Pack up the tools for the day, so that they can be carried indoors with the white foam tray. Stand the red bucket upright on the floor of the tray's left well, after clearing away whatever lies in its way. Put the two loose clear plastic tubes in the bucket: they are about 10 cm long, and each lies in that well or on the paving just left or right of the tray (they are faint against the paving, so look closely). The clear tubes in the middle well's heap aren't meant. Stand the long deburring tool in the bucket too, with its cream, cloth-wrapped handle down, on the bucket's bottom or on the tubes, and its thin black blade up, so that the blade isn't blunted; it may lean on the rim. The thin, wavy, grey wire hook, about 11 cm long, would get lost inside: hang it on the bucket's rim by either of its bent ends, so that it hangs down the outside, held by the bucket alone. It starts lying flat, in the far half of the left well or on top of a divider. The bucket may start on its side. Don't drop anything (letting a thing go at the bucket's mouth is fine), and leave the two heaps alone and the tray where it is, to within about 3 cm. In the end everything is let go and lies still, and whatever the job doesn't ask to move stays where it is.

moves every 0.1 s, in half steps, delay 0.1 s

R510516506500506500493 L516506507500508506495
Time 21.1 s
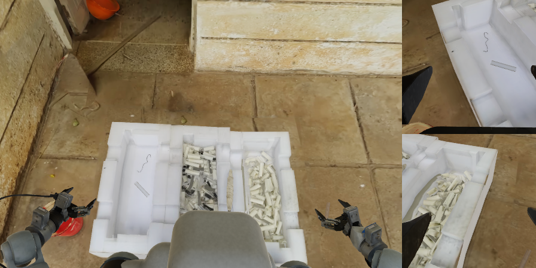C561 R624776329473558577594497535102e600738192 L395777339531559574591503460101e413742203

R520530509500510500493 L531514517502516510495
R529548513498516500484 L549520526503524516487
R535556516498518500488 L557526529503528518490
R535560518498518502481 L564524531505532518485
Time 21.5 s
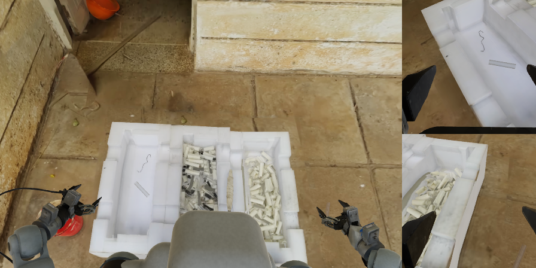C561 R630784332481558579597497525087e599741194 L404781343536561570584513447090e409742206

R539560518498520502487 L564526531505532518489
R537562516498520500481e497518516 L562528531503530520485
R535562516496518500487e499518516 L561528529503530520489
R535564512496518502484 L561526529503532520486
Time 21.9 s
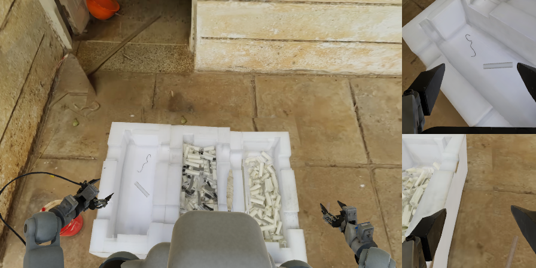C561 R636794335491559580599497514070e597745197 L414786348541565564570524432075e402741211

R537562512496518502489 L559530529503534520490
R534566504494518504487 L551532530503534522487
R534566502494518504491 L545536526501532522491
R534568498492516504490 L539536522499532522490
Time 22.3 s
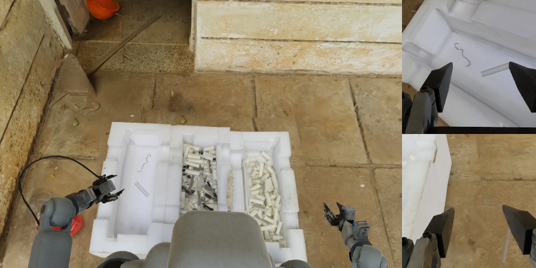C561 R644806337500561579600499501053e596750201 L425792354545570556547534419060e393738222

R532568497490516504493e509510520 L535538520499534522494
R534566492490514506493e513506519 L527540519499534522493
R530568489488512507500 L521542517499532524495
R531570485488514507500 L515542515499532524495
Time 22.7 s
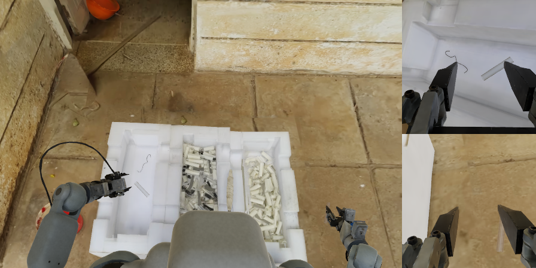C561 R650819336505566575600502491044e596753205 L432800358545577544521539410050e384734235

R529566485488512507500 L515540513497532524500
R529568479486512509500 L507542512495532524500
R531568479486512509500 L504542510497532524500
R529566479486512509500e523500521 L498544510497530524500
